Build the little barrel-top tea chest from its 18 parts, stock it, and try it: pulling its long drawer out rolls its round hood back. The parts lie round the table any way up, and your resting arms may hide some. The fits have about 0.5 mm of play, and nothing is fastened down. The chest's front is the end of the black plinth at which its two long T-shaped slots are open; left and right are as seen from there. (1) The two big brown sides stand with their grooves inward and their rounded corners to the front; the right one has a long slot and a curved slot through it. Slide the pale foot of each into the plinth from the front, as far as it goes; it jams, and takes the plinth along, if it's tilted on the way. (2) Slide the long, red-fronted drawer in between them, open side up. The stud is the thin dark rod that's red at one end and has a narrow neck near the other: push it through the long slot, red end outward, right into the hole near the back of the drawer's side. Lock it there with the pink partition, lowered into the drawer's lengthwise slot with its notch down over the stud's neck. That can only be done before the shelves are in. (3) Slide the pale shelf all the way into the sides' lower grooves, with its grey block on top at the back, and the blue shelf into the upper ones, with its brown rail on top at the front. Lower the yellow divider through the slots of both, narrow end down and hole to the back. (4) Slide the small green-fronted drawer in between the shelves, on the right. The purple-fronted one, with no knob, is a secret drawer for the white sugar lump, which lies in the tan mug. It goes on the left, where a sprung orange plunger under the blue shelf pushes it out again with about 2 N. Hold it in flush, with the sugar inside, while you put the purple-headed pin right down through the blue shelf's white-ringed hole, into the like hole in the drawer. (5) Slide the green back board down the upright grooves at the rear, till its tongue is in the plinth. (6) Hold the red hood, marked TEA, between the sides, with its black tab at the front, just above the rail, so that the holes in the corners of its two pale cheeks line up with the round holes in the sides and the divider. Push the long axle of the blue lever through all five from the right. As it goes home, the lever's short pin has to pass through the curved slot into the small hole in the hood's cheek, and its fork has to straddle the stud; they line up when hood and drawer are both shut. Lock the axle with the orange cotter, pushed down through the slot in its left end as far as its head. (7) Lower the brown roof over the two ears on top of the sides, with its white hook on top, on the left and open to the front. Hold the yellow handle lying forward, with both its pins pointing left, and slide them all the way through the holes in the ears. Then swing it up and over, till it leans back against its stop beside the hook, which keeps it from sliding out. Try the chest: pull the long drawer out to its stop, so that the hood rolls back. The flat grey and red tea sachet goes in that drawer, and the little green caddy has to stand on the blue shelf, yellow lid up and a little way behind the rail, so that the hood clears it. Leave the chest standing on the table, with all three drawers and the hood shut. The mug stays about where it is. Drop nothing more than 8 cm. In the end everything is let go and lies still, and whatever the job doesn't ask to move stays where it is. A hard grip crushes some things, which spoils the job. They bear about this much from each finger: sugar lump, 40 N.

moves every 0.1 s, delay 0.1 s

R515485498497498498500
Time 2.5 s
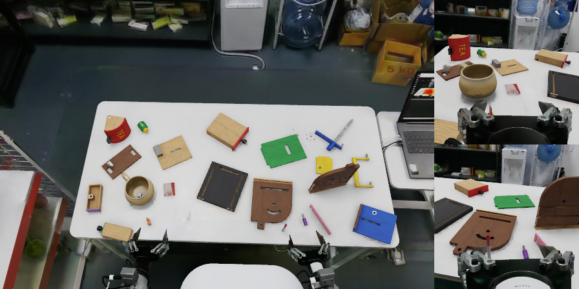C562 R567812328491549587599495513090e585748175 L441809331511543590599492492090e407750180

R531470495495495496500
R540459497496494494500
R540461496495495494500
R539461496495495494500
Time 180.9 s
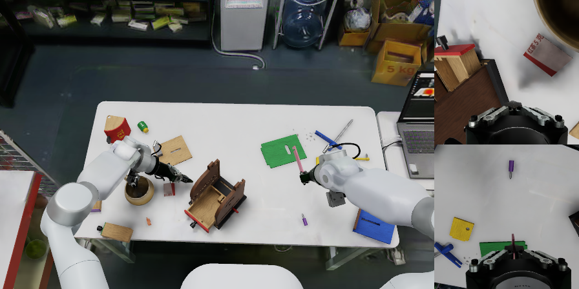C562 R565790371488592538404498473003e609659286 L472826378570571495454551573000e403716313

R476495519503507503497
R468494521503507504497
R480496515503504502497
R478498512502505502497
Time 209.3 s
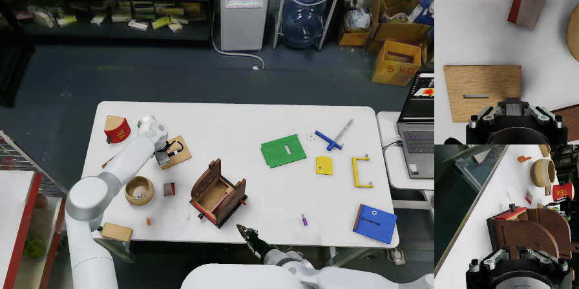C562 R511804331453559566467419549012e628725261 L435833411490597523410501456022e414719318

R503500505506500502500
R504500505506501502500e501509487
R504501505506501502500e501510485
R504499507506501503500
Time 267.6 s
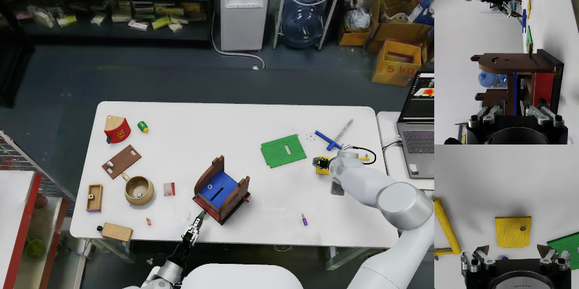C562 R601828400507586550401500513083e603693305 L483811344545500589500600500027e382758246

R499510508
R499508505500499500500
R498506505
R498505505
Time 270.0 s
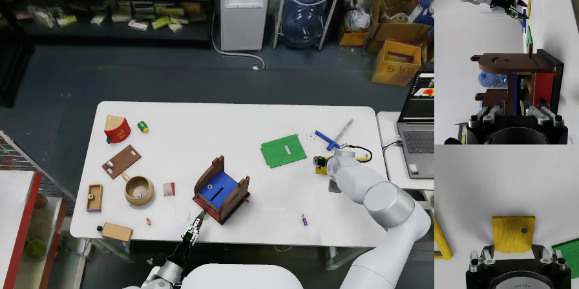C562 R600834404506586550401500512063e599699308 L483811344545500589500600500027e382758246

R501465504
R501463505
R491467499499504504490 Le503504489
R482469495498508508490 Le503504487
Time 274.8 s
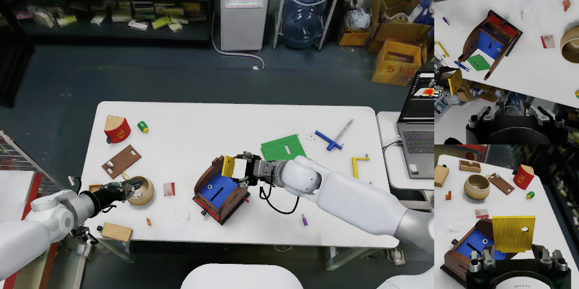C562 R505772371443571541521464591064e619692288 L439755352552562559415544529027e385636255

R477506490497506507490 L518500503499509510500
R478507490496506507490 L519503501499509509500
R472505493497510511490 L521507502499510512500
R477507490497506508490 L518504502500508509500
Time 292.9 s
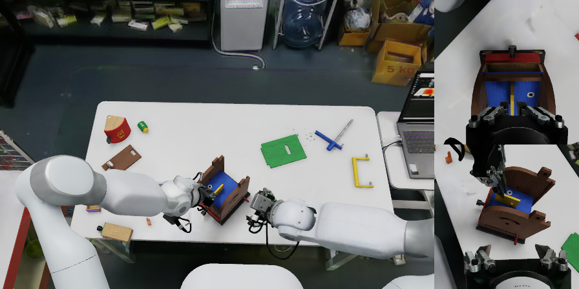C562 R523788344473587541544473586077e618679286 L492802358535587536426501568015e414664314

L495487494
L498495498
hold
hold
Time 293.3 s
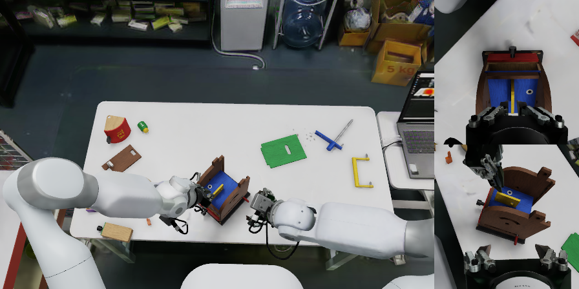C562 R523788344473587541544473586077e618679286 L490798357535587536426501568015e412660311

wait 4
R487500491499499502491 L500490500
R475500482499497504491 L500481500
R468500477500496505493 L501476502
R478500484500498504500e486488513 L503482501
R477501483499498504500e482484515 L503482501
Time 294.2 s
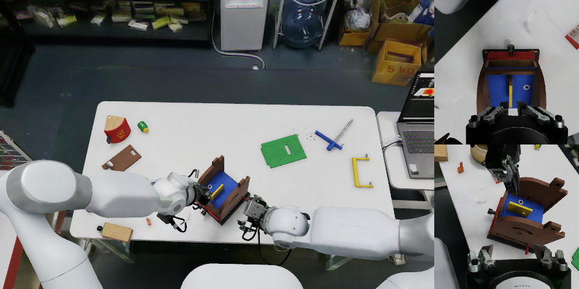C562 R513788338467586540543476587069e616680289 L489792357534587536426501567015e410656308

R476501483500497503500 L503479499
R471502478499497505500 L503475501
R479502484499498504500 L503482501
R478502485499498504500e483496515 L503491501
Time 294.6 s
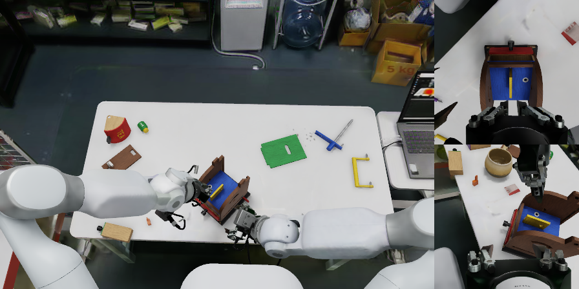C562 R502788331461584538542479588069e609677296 L489784357534587536426501567015e408652304

R471502484500497505500e478497519 L503498500
R469504480500496504500 L503499500
R479504485499498503500 L502499500
R477504486499498504500 L502499500
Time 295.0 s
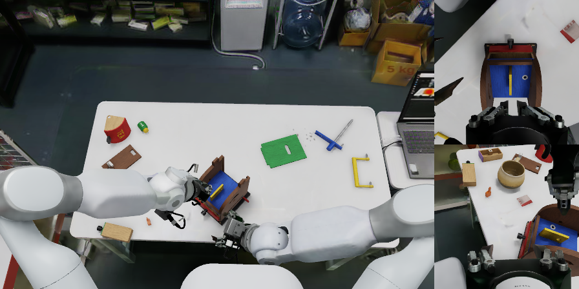C562 R493789326455581537540482590069e603678302 L490783357534587536426501567015e408651303

R471506487499497506500 L502499500
R466508484499496506500
R477505491500498504500
R476506492500498504500e489521510
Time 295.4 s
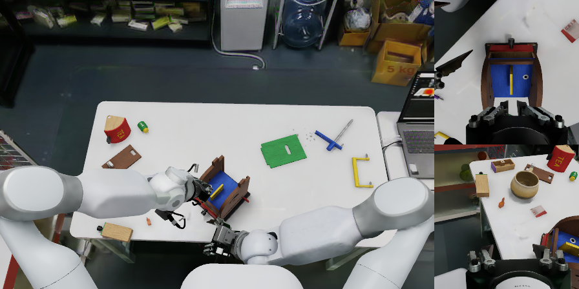C562 R480792321447578534538486591069e596685308 L490783357534587536426501567015e408651303

R470509493500498506500
R465511490499497507500
R477508494499498504500
R477509498499498504500
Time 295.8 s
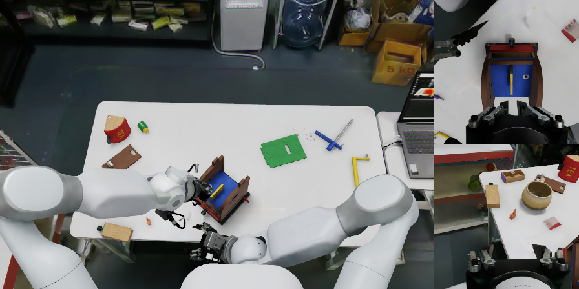C562 R470795319441574532536488593069e590693312 L490783357534587536426501568015e408651303

R470512499500498505500
R467515497500498506500e483533507
R477510498499498504500e492526503
R478513501498498504500
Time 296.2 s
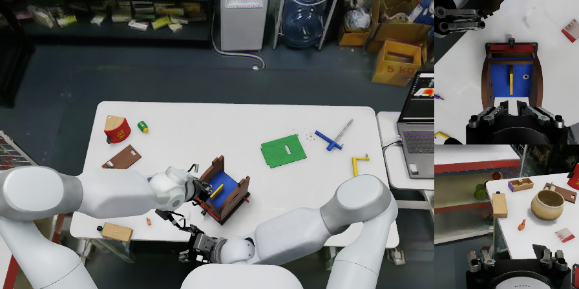C562 R459800318435570530534491594069e584702316 L490783357534587536426501568015e408651303

R471514504500498505500
R469519503500498505500
R479513502500498504500e491524499
R480514505499499504500e494527497
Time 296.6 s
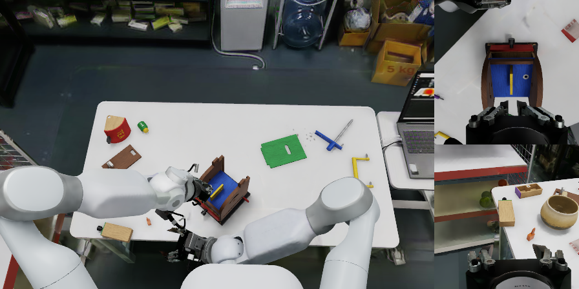C562 R448805319430565528531493595069e577710317 L490783357534587536426501568015e408651303

R474517507499499505500
R470520508500498506500
R480514506500499504500
R482516507499499503500e494527493
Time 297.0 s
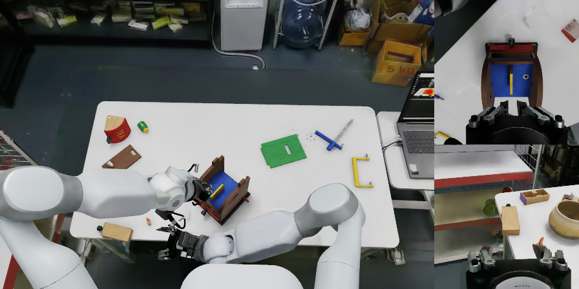C562 R438812322424560525529496596069e572722317 L490783357534587536426501568015e408651303

R475518507499498504500e491533491
R474521510499499505500
R481514508500499504500
R486513508500499502500
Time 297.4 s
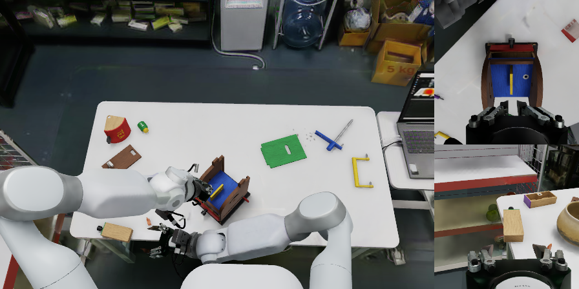C562 R428819325420556522526498597069e568731314 L490783357534587536426501568015e408651303

R485512506500499502500e494523490
R486511506500499502500e497526488
R489509505499500503500
R491506506
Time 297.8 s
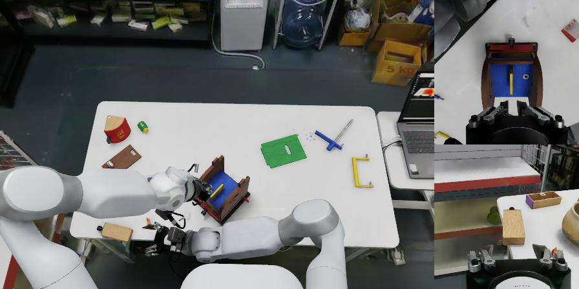C562 R424823326418554521524499597069e565738312 L490783357534587536426501568015e408651303

R493505503
R493504502500500501500e499514492
R494504502500500502500e501517490
R495505503
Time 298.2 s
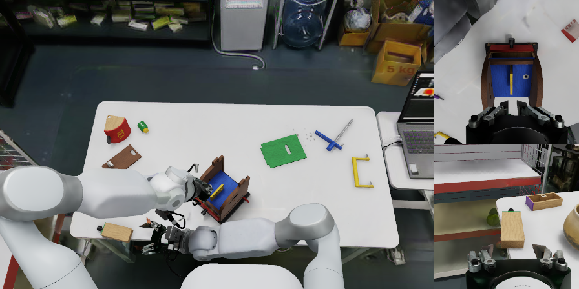C562 R420825327417552520523499597069e563741310 L490783357534587536426501568015e408651303

R496505504499500501500
R495502502
R498501501e502508494
Re503508494
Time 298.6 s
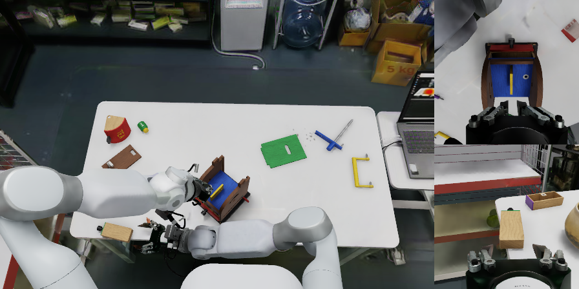C562 R419826328416551520523500597069e562744309 L490783357534587536426501568015e408651303

hold
hold
hold
R492504503
R485508504
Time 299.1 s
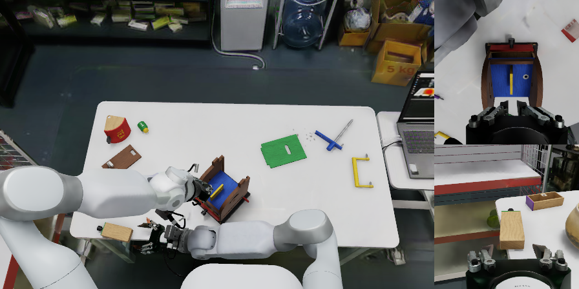C562 R418827329416551520523500597069e562746307 L490783357534587536426501568015e408651303

R483508503
R487507502e491516490
R490505502e495517488
R494503501
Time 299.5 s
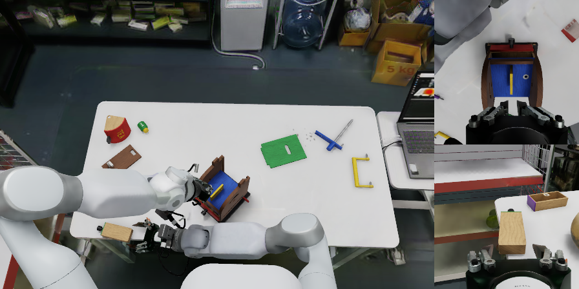C562 R413830330416551520523500597069e557750306 L490783357534587536426501568015e408651303

R494501501500501501500
R493502502
R494502501
R494502501e497510492
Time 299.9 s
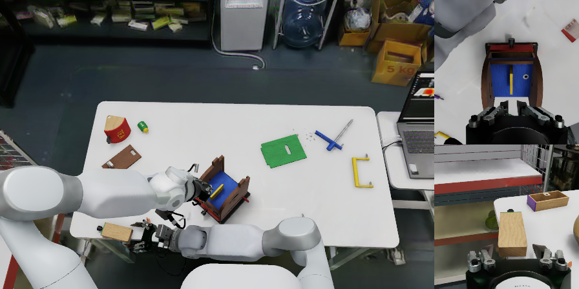C562 R411831330416551520524500597069e555752304 L490783357534587536426501568015e408651303

R493503501e496512490
R494503500
R497501501
hold
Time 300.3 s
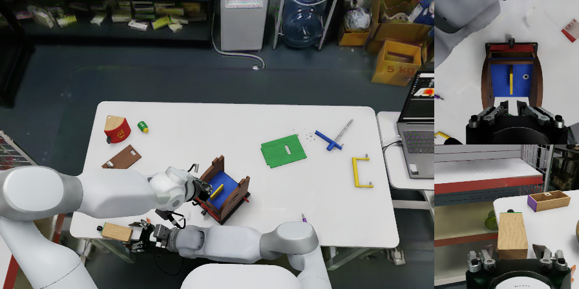C562 R409832331416551521524500597069e554755302 L490783357534587536426501568015e408651303

R498499499500500500460
R498499499500500500460
R499500499500500500460
R500500500500500500460
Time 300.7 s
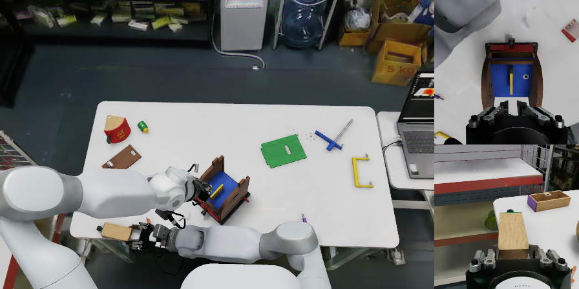C562 R409832331416551520524500597048e553755302 L490783357534587536426501568015e408651303

R500500500500500500460
R500500500500500500460
hold
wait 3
L487493499499497494519
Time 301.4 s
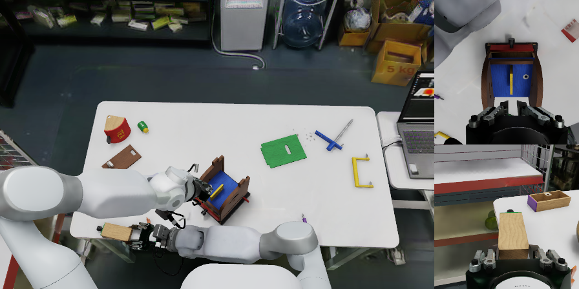C562 R409832331416551520524500597048e553755301 L490783357534587536426501568015e407651302

L474486499497495487519
L472489500497494490513
L473488499497494490500
L472485496496495486500
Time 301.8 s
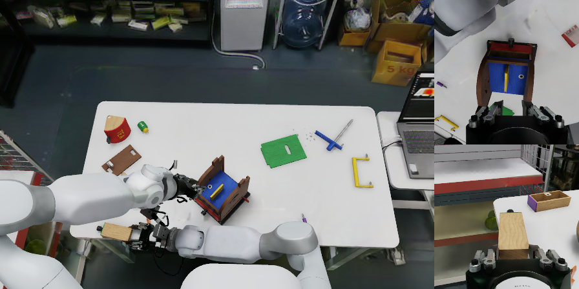C562 R409832331416551520524500597048e553755301 L482778357545582535424514563033e394653294

L473490500497494490500
L473489501497494490500
L472485498497494486500
L474491502498494490500
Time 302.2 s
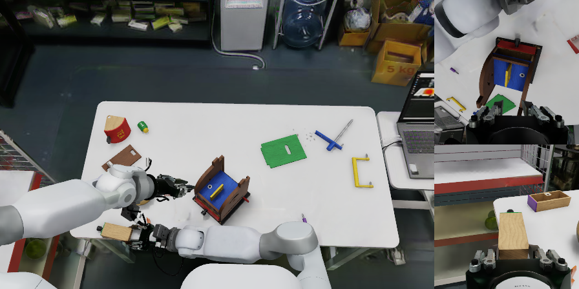C562 R409832331416551520524500597048e553755301 L473772356557575534424532557033e380658282

L477492501497494489500
L474487499496493485500
L466489501495491484500
L469489501496492483500
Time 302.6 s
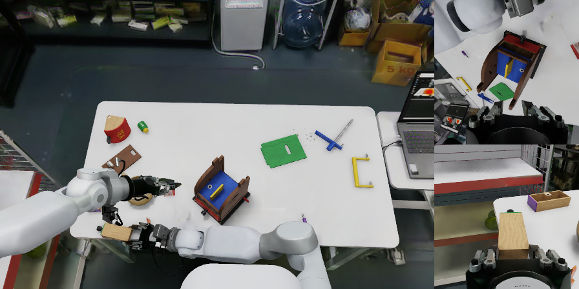C562 R409832331416551520524500597048e553755301 L463768355567565535427549548033e369666269

L472492501496492483500
L474495500495492483500
L478497499495492483500
L480499500496492484500
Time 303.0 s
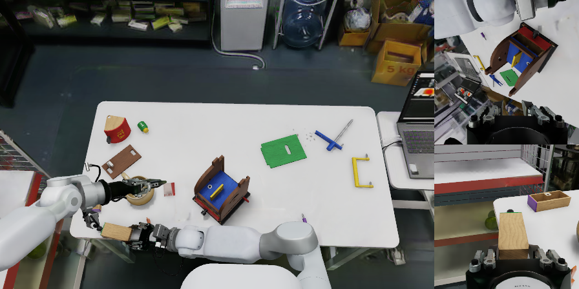C562 R409832331416551520524500597048e553755301 L452764355579547539440572535033e361679257

L484503499495492483500
L486506498495492483500
L489510497495492484500
L492510497495493483500
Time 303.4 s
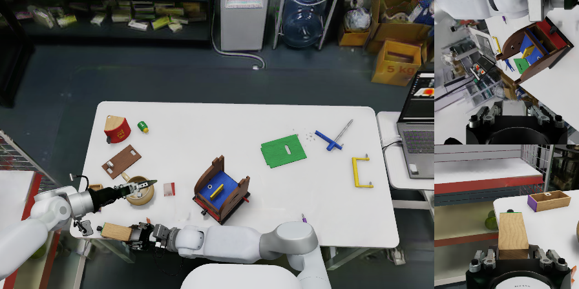C562 R409832331416551520524500597048e553755301 L447764355584529546457587524033e359686255

L495515496494493483500
L497520496494493484500
L501522494494494484500
L503524494494494485500
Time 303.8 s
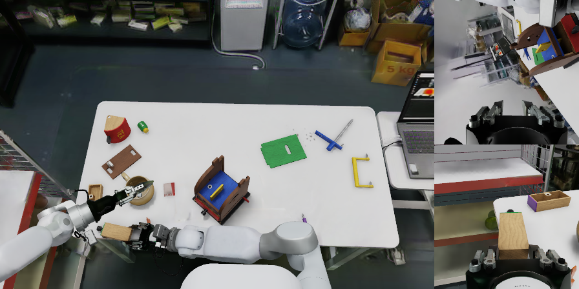C562 R409832331416551520524500597048e553755301 L445767355584512553476596516033e361688262

L506525494494494485500
L508525493494494484500
L509526493494495485500
L509524494495496487500
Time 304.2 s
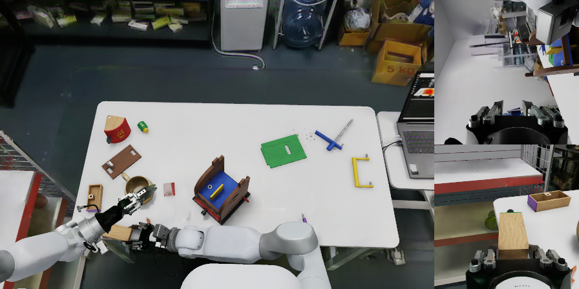C562 R409832331416551520524500597048e553755301 L447774354579496561499600508033e365695275

L507519496496496490500
L506516496497497492500
L505512497498498494500
L505510498498498495500
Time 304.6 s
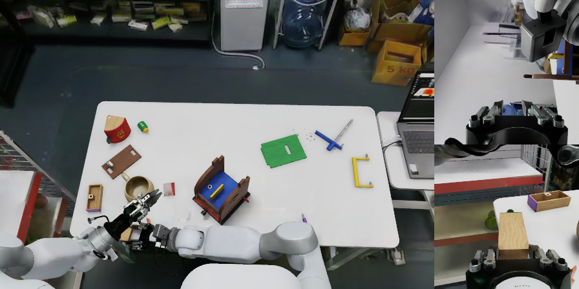C562 R409832331416551520524500597048e553755301 L449780353575488565513599503033e369704283

L504508499498498495500
L504509498498498495500
L504509498498498495500
L504507498498499496500
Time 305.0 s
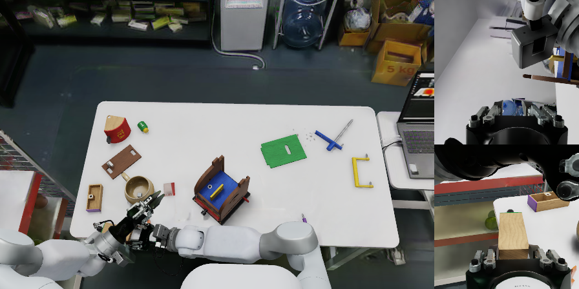C562 R409832331416551520524500597048e553755301 L450784352571484568521598501033e372710286

L502504499
hold
hold
hold
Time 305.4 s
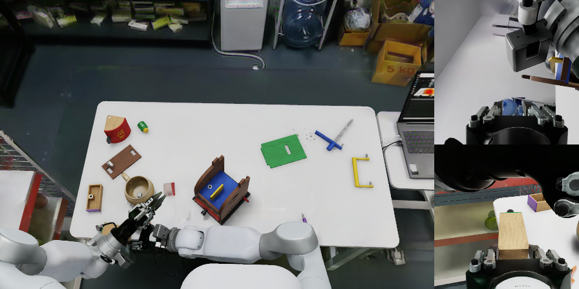C562 R409832331416551520524500597048e553755301 L451785352571483569523597500033e373711287

hold
L503493513505501504500
L505486526510502508500
L504487523508502505500
L503487522508502505500
Re502507494 L504486526510502508500
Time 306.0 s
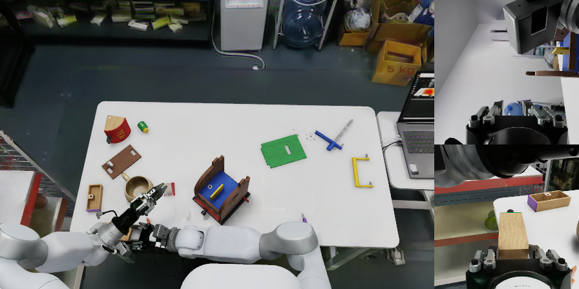C562 R409832331416551520524500597048e553755301 L453781359574482565516598509033e374710289

Re503508493 L503487523508501506500
L503487523507501506500
L504487527509502508500
L503486522508502506500
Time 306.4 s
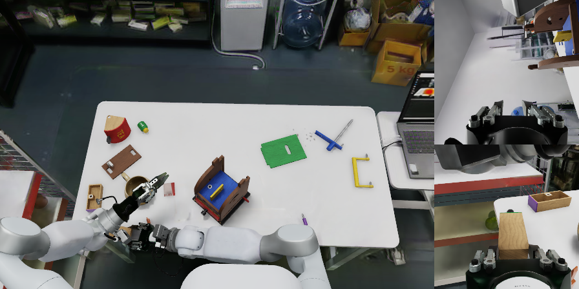C562 R408832331416551520524501597048e554757300 L455776370577482561506597522033e376707293

L504487522508502506500
L504486527510502508500
Re502507493 L503487522508501506500
R500494500e504506494 L501494510503500502500
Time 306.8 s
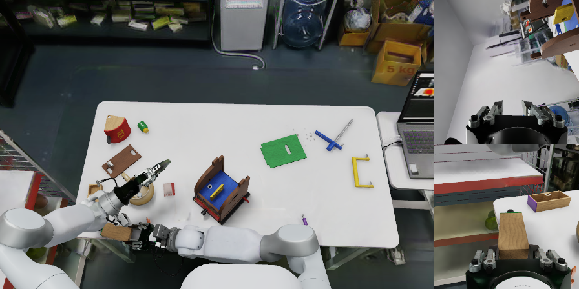C562 R409832331416551520524500597048e554757300 L456771378580481557499595532033e379706296

R500488500 L500501501
R499483500
R499482501
R510480506500500501490
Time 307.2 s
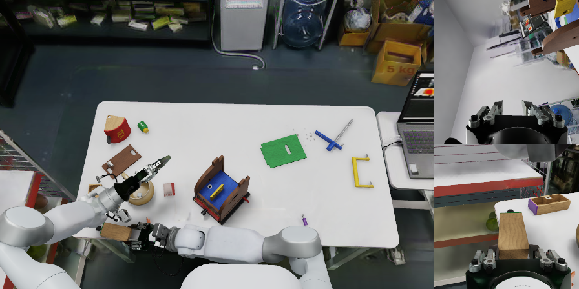C562 R409827330416551520524501597048e558757299 L456770379580481557498594534033e379705296

R522477510499500502490e528497499
R529477513e533496498 Le497502496
R516484507 Le497502496
R515484505499499501490 L498498500
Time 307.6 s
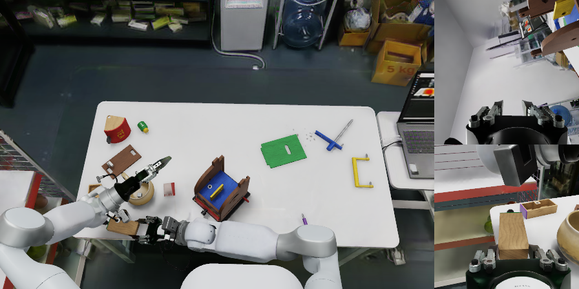C562 R417821334416550520524502597048e566755299 L457771379581482556498594533033e379706296

R522480507498499501490
R529477515499501501490
R516483508
R515484506499499501490
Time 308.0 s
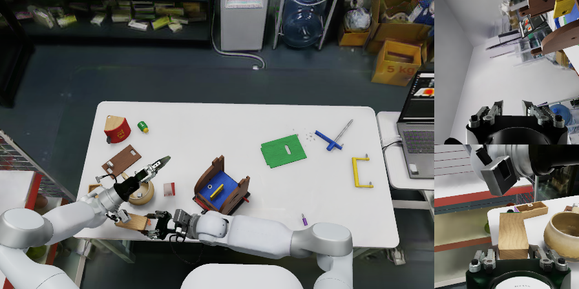C562 R427814337415550519525505597048e576751299 L456771379580482557498594533033e378706296

R522480507498499502490
R529477515499500501490e528492493
R516484508e516498494
R515483508499500501490
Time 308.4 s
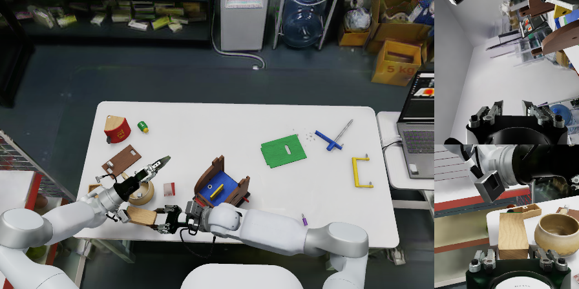C562 R435807339414549517523508597048e584748298 L456770379580482557498594533033e378706295

R522482506498500501490
R529478515499501501490
R517484509
R517485509499500501490
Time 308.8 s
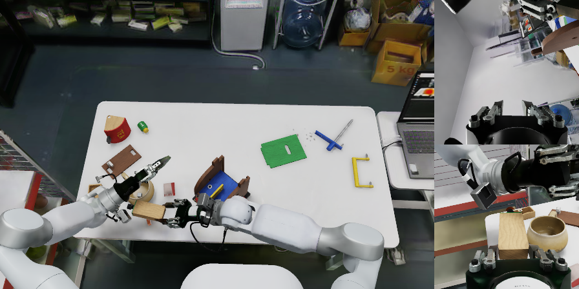C562 R444800343414548516524511596048e592744296 L456770379580482557498594533033e378706295

R522481508498499502490
R529478516499500501490
R517485510
R516485509499500501490e511496494
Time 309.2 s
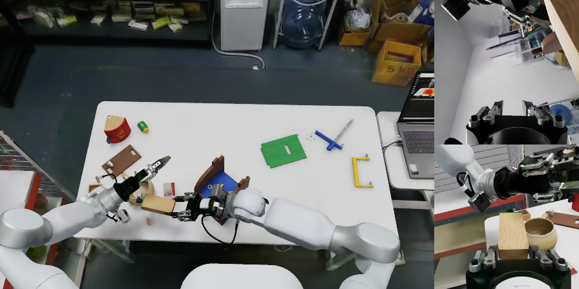C562 R452795345413547514523515596048e598740294 L456770379580482557498594533033e378706295

R522481509498500501490e515494491
R529479517498501501490
R517486509
R517487512499500501490
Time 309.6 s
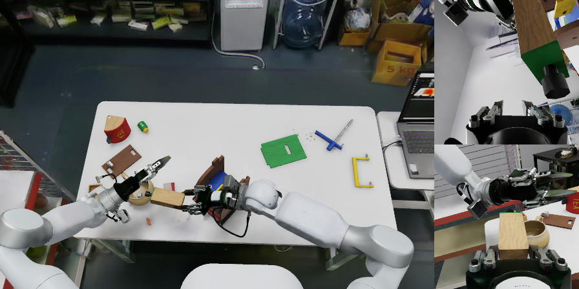C562 R461788349412546512523518596048e604736291 L456770379580482557498594533033e378706295

R523484513497500501490
R530480521498501501490
R517486514
R516488515498501501490
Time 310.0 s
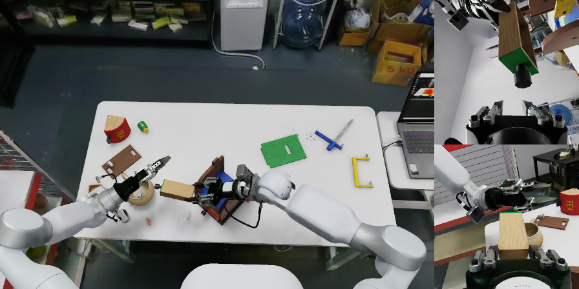C562 R470782354411544511522522595048e608732290 L456770379580482557498594533033e378706295

R521485516496500502490
R529482525497501502490
R518489517
R515492519497501501490
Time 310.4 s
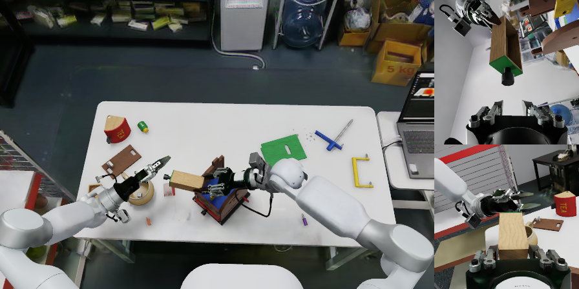C562 R478776359410542509522527594048e609729290 L456770379580482557498594533033e378706295

R517490523494499502490
R520489531495501502490
R513492522
R507497518497500501490
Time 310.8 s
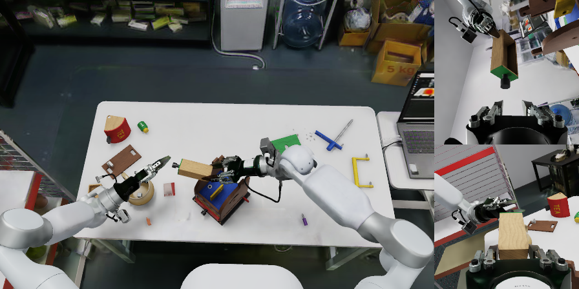C562 R485773367408540506521535591048e608728293 L456770379580482557498594533033e378706295

R503499517496499502490
R504500520497501502490
R504501515497501501490
R502501512497500501490
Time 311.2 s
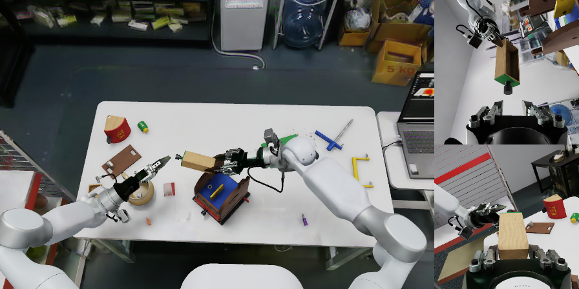C562 R486772374407537504519540589048e605728296 L456770379580482557498594533033e378706295

R501500509
R502501508498500500490
R502501507
R501501507498500500490
